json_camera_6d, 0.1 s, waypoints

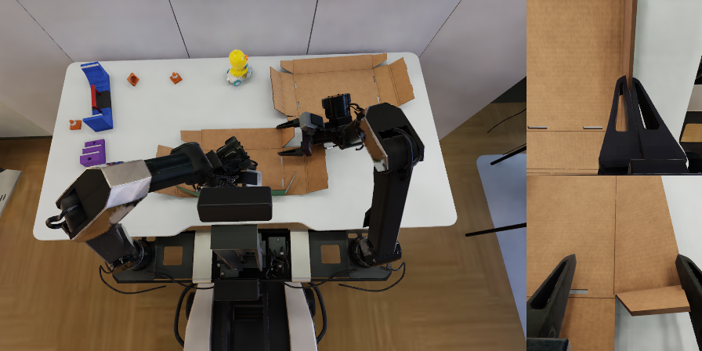R 55 -104 850, -95 12 29, -2 -95 32, 80. L -91 44 786, 18 28 94, 3 96 -29, 3. Camera 820, 0 -31 -95
{"right": {"position": [0.055, -0.104, 0.850], "rotation": [-0.312, -0.298, -0.902, -0.020, -0.947, 0.320], "gripper": 0.080}, "left": {"position": [-0.091, 0.044, 0.786], "rotation": [0.984, -0.076, -0.163, 0.026, 0.956, -0.291], "gripper": 0.003}}

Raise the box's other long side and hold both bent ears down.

{"right": {"position": [0.054, -0.073, 0.820], "rotation": [-0.312, -0.299, -0.902, -0.027, -0.946, 0.323], "gripper": 0.080}, "left": {"position": [-0.091, 0.045, 0.786], "rotation": [0.983, -0.079, -0.165, 0.029, 0.958, -0.286], "gripper": 0.000}}
